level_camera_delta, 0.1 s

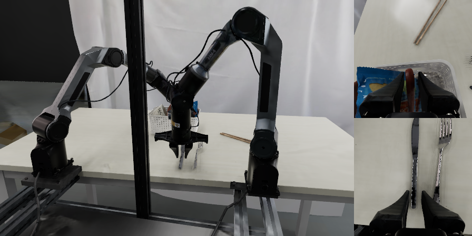R 15 369 753, 3 93 35, 100 1 -10, 21. L 67 329 1048, 69 72 6, -20 27 -94, 23. Camera 413, 0 31 95, 100 0 0

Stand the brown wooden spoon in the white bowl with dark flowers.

R500500500500500500499 L508504501502499500500
